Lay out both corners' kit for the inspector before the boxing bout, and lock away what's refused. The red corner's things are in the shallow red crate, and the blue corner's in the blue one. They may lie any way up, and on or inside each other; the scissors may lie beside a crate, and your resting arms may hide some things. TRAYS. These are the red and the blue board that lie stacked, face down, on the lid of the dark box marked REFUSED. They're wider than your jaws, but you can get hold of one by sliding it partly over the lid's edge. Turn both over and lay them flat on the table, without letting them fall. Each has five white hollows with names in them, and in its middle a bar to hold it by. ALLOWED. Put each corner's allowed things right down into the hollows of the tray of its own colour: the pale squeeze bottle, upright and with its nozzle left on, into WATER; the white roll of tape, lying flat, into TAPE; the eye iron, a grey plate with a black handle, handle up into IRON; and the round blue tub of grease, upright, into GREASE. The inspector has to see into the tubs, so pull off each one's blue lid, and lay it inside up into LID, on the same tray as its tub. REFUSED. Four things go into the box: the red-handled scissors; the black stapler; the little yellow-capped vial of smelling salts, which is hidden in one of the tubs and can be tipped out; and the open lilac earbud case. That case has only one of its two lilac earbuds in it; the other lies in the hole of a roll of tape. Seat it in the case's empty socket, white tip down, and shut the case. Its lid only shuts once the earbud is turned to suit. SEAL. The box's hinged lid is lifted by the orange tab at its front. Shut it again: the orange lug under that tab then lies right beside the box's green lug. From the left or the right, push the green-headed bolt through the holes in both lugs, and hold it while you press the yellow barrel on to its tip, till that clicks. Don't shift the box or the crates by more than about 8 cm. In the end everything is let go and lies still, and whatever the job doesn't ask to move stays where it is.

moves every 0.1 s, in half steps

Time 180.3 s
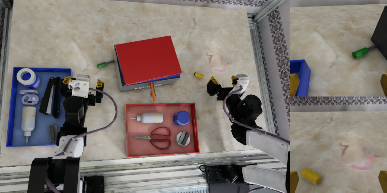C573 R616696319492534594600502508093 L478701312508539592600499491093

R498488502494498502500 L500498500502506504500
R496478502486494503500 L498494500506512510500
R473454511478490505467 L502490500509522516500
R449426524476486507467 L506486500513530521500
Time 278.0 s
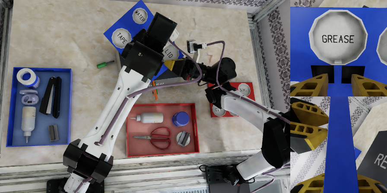C573 R546667319403502523515582555013 L529658330516581556571530436025

L493534516494500506500
L493530512496500506500
L496514506
hold
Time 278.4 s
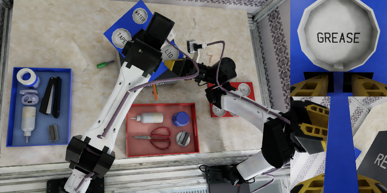C573 R546667319403502523515582555013 L529663332514583554570530435025

L500496500
L500496498
L500496498
L500498498
hold
L500496498
L500496498
L500496498
L500496498
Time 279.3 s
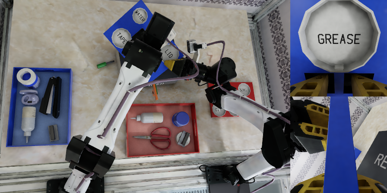C573 R546667319403502523515582555013 L529663332514583554570531435025

L500496498500500500476
L500496498500500500476
L500496498500500498491
L500496496498500498492
L500498496498500498492
L500498496
L502498496
L502498496
L502498496
R500500500500500500522 L500498496
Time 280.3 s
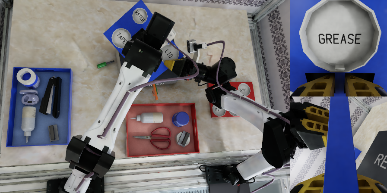C573 R546667319403502523515582555014 L529663332514583555570531435010

R500500500500500500522 L500498498
R500500500500500500518
R500504500 L500496500
R500506500 L502494500
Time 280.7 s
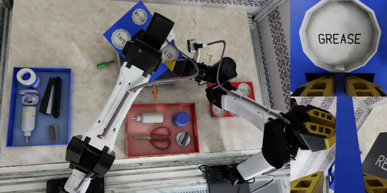C573 R546666319403502523515582555033 L528663332513583554570531435010

R500508500 L502494502
R500506500 L502494502
R500506500 L502494502
R522508497 L502496502
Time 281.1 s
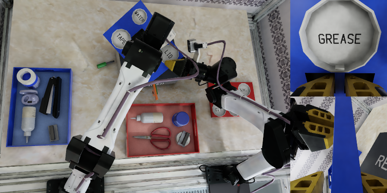C573 R546666319403502523515582555033 L528663332513583554570531435010

R546508494 L502496502
R573508485
R593510476
R579510474
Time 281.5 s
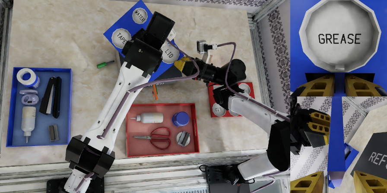C573 R556665319404502526516582555033 L528662332514583554570531436010

R559510473496496498500 L496494496496508504491
R543514472496494498500 L492486492492514508491
R527512471494496492500 L475494469483524513491
R515512477495502484500 L458522446473534521491
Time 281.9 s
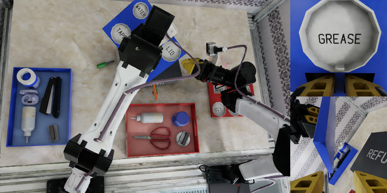C573 R561663317404502526517580558033 L527656331516583554567531432010

R507514480493502486500 L462546444469530523491
R503524482491506480500 L459548432471530521491
R503536486487512473500 L457548424475530517491
R499538486485516469500 L450550412475532517491
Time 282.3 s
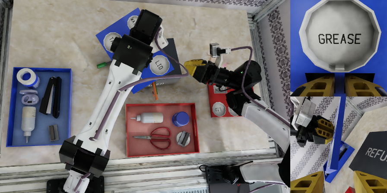C573 R562661314405509529525577559033 L520665323514591539556526421010

R499532488489514475500 L461524432485524511491
R499534488489514473500 L463516436492524508491
R499538488489516471500 L463526434490526508491
R495538482491518468500 L455540426488526509491
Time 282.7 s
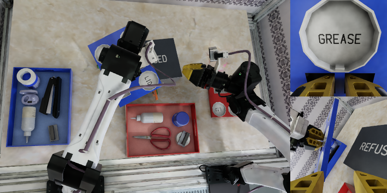C573 R560662312409520535538574556033 L513669313512595530548521415010

R497528486493514474500 L468528451494522506491
R497530484495516474500 L470530453496522506491
R497536482493518472500 L470534451496524504491
R493540474493520470500 L461544438492526506491
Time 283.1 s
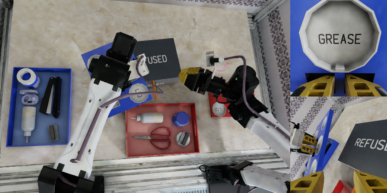C573 R557663308414530541549568554033 L506675305511597524540518410010

R499536478493516476500 L470532453494522506491
R503544480493518474500 L472534455494522506491
R503556478491520470500 L470542451494524506491
R497564468492520466500 L459556436490526508491
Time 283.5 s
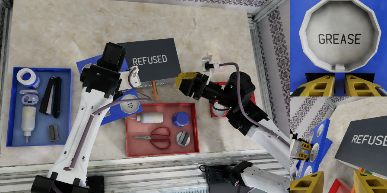C573 R554664304420538547560561552033 L501681297509598518533514407010

R501556472491516472500 L468542451492522506491
R507562474491518472500 L472542455492524506491
R509570474491522468500 L472550453492526506491
R502574464492522464500 L465564438486528507491
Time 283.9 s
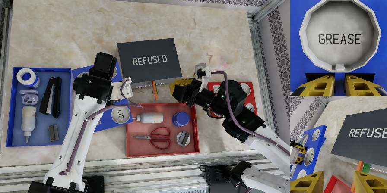C573 R551667300428545552569553549033 L495688291506599512525510404010

R507566470491518470500 L472548449488524505491
R511572472494524466500 L476552455488528507491
R509578468494528460500 L476560455486534509491
R509572472494526466500 L478556457486530509491
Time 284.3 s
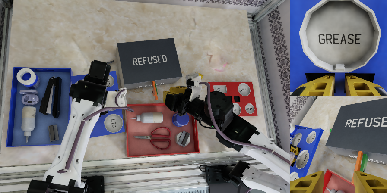C573 R548671295437552557577544546033 L492694286505600507516506402010

R509578472492528462500 L484554465486526509491
R513584481494534458500 L491556478488522509491
R511592484494538450500 L491580480490516510491
R503590484494538448500 L491602478488512509491
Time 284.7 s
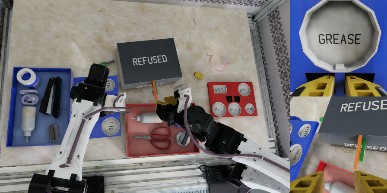C573 R544679287453563562588527539033 L491702284504600504508504400010

R514578501498540448500 L489602475488510507491
R524570511500542448500 L491590484492508506491
R531560515500536454500 L493560488496508506491
R535554514500530460500 L493540486496508506491
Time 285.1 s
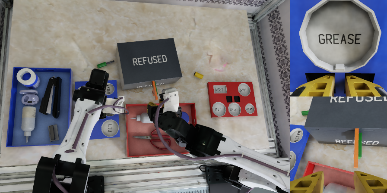C573 R541685288473568568596510528033 L491711284504600503507503400010

R540546510497522470500 L491534482494508508491
R536540506497518478500 L489536475490508508491
R528536501497512482500 L489540469488506507491
R522536501495510484500 L487544467486506507491
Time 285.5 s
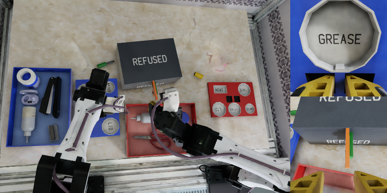C573 R544686289480569570597504523033 L491712286504600506507505400010

R520536501495510486500 L488540465488506507491
R518536501495508486500 L487536467488506507491
R518532499495506488500 L489530467488506507491
R514520499496504492500 L489528467488506507491
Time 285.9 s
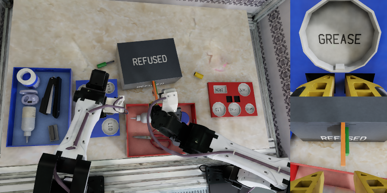C573 R545690289486571569598500520033 L491714286504600506507505400010

R508508500 L489528467488506509514
R504504500 L487528467488506509513
L489524471488506507511
L493516478490506506500
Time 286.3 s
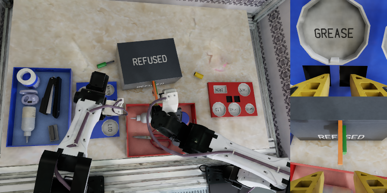C573 R546690289487571569598499519033 L490716283503600502506502400022

L497508486494504504500
L499504488
L498482490
L498462492
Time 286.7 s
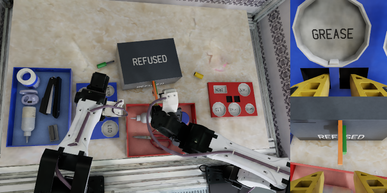C573 R546690289487571569598499519033 L490717282501600500504500400022

L498462492
L494450500500500500540
L490444510502498498540
L485438515504498498540
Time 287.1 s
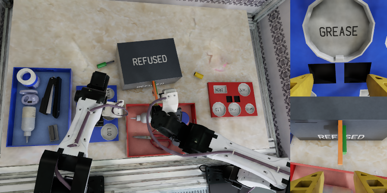C573 R546690289487571569598499519033 L489715281500600497503497400065

L483440513504498498520
L484444509504496498511
L486448507506498498500
L488448509506498498500
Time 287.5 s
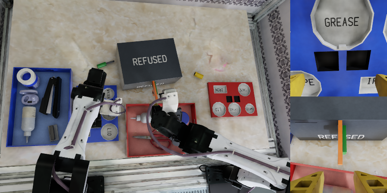C573 R546690289487571569598499519033 L487711282500600497503497400080

L487448511506498498500
L487448513506496498500
L489454512506496498500
L492458508506496498500
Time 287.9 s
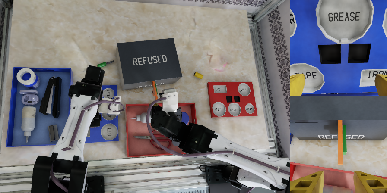C573 R546690289487571569598499519033 L486709283500600496503496400080

L494462506506498498500
L494462508508496498500
L494464510508496498500
L496464510508496498500
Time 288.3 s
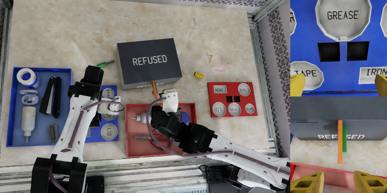C573 R546690289487571569598499519033 L486708283500600497503497400080

L496470510506498498500
L498482504
L498494498
hold
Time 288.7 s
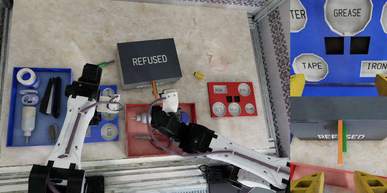C573 R546690289487571569598499519033 L485704284501600499504499400080

hold
hold
hold
R499508512500502500500 L479484513
R499516522 L455468524502498500500
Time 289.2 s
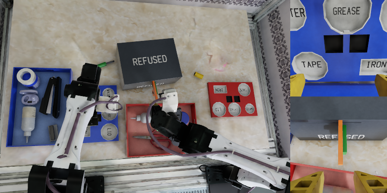C573 R546691289488571569598499519033 L484703284501600499505499400080

R499522530502504500500 L438456533
R498522534 L433460531
R497518532 L433470523494506502500
R495516528 L433480519490506502500
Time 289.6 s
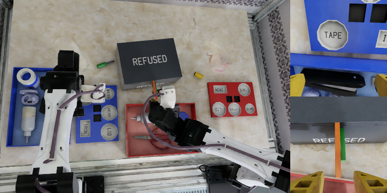C573 R546695294490571570599498517033 L472693291500600506508506400080

R495516524 L431490521486506501500
R495516520 L431492523486506499500
R495516518 L431492525488506499500
R495512512 L431494523488506499500
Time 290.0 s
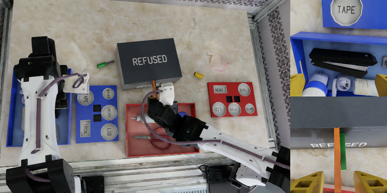C573 R545697297490570570599498516033 L459687297500600505508505400080

R496508506 L431496523488508499500
R498504502 L431500525488506499500
L429504525486506497500
L427508527486506497500
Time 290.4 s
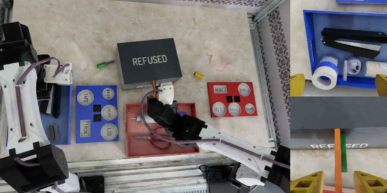C573 R545697297489570570599498517033 L447683303499600506508506400080

L429510527486506497500
L455520512486506497500
L464526508486504497500
L468530507486504495500
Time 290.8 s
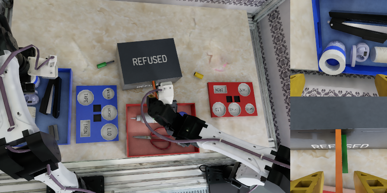C573 R545698297488571570598499518033 L437680307498600505506505400080

L461532516488502497500
L461536514488502495500
L468536509488502495500
L476534507488502495500
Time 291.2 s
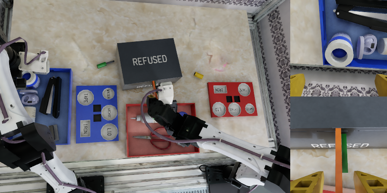C573 R545698297488571570598499518033 L431681310498600505506505400080

L488534501488502495500
R500500500500500500473 L492538502488502495500
R500500500500500500473 L494544502488500495500
R500500500500500500486 L490548506490500498500
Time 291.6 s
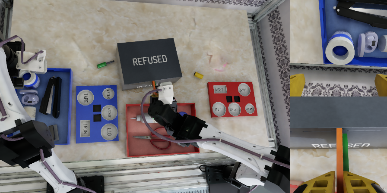C573 R545698297488571569598499518007 L430681310498600504505504400080

L488550505490500498500
L486550507492500498500
L488548507492500498500
L490546508492500498500
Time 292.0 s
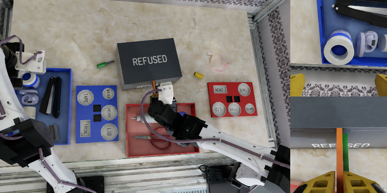C573 R545698297488571569598499518007 L429682310499600503506503400080

L494544510492500498500
L494542510492500498500
L494542510494500498500
L494538510
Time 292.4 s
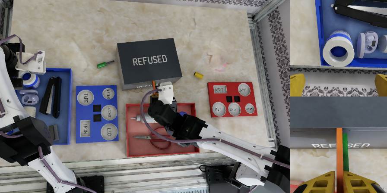C573 R545698297488571569598499518007 L429684310499600501506501400080

L494532508
L494522508
L496512506
L498506502
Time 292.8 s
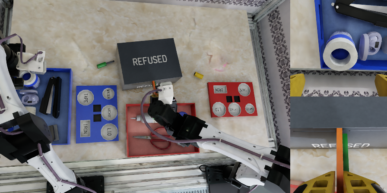C573 R545698297488571569598499518007 L428687311500600501505501400080

L500506500
L500504498
hold
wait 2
R500478500506500500500 L500522498
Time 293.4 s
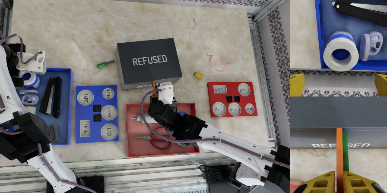C573 R545698297488571569598499518007 L428688311500600500505500400080

R498456498512500503500 L500544498
R498428500520500503500 L500550500
R500398506528500505500 L496536508506500504500
R502382510532502507500 L491516516510500506500
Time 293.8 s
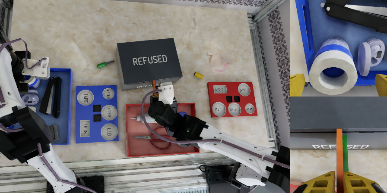C573 R545695297488569571598499518007 L429699309502600495505495400080

R501362520536502508500 L491508516510500506500
R501352528540504508500 L493504514510500504500
R501354532540504508500 L498504510508500504500
R496340544544504510500 L498498508506500502500
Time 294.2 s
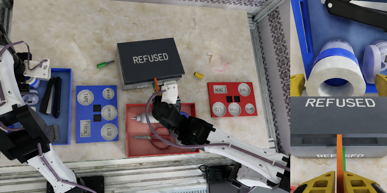C573 R545687298487563576598498519007 L428703310501600497505497400080

R494356538538504510500 L498488508508500502500
R492346546542504512500 L498482510508500502500
R492346548541504514500 L500482506506500502500
R492360544537504516500 L502482504
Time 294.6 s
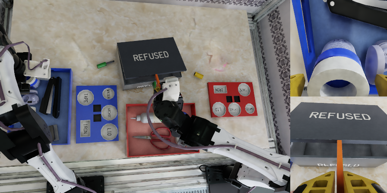C573 R544680301487558581598494520007 L428703310500600498506498400080

R489348556541504518500 L502482504
R490362552539506520500 L502482504
R489346564543506522500 L502482504
R491362556539506522500 L502482504
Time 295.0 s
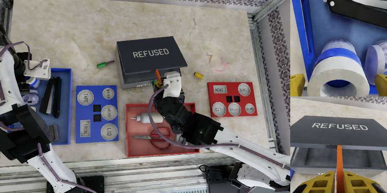C573 R543673305486552584598494520008 L428703310500600498506498400080

R491360558539506522500 L502482504
R491358566541506520500 L500484504
R488352578545504520500 L500486502
R491370566539504518500 L500492502
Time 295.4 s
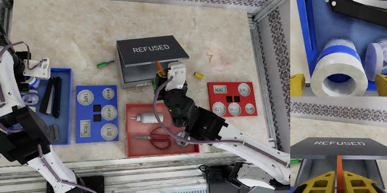C573 R542663311484542589598497519007 L428701310499600499506499400080

R491388560535504514500
R491396568536504510500
R486388583540504512500
R486392585540504512500
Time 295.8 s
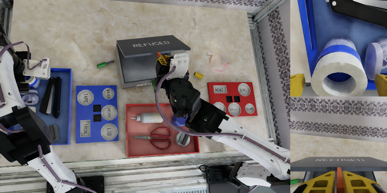C573 R540653320483529594598498518007 L428701310499600499506499400080

R486404587538502510500
R488410590538502510500
R488418586536502510500
R488428590536500508500
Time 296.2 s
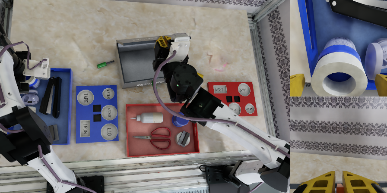C573 R538644332483516597599499517007 L428701310499600499506499400080

R488434594534500508500
R488442588532500505500
R488452590532500505500
R488462590532498503500
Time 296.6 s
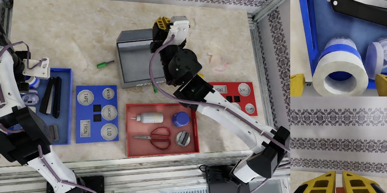C573 R536639345484502599599502516006 L428701311499600500506500400080

R490468586530498501500
R488482586530498499494
R490494586528498499514
R490500580526498501500
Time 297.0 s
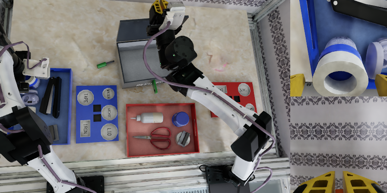C573 R534638358485489598599501515013 L428700311499600500506500400080

R491508570522498501500
R482488547524494503489
R487468529524494505488
R491462524524494505494
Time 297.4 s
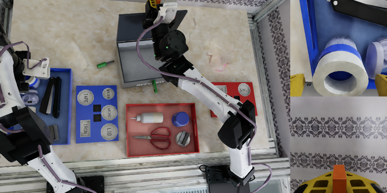C573 R532644366485485598599499515006 L428700311499600500506500400080

R499464524522496505500
R499468526522498505500
R501470524520498505500
R501472522518496505500
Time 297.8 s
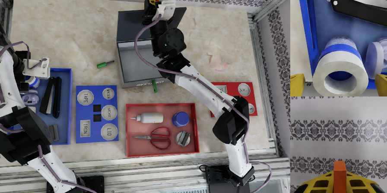C573 R531644370485480597599499515006 L428700311499600500506500400080

R501474520518496505500
R501476520518496505500
R501476518516498505500
R503476512514498503500
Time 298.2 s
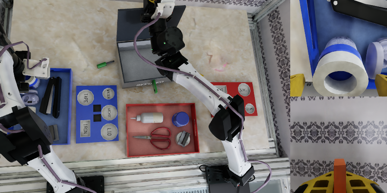C573 R531644372485477596599500516006 L428700311499600500506500400080

R504474508512498503500
R504474504512498503500
R504474504512498503500
R504474504512498503500
R504474504512498503500
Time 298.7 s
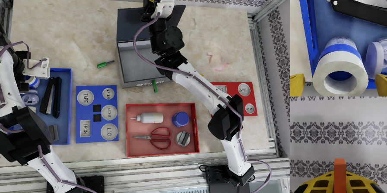C573 R531644372485476596599499516006 L428700311499600500506500400080

R504474504510498504500
R506476500508498504500
R506476498506498504500
R506478498506500504500
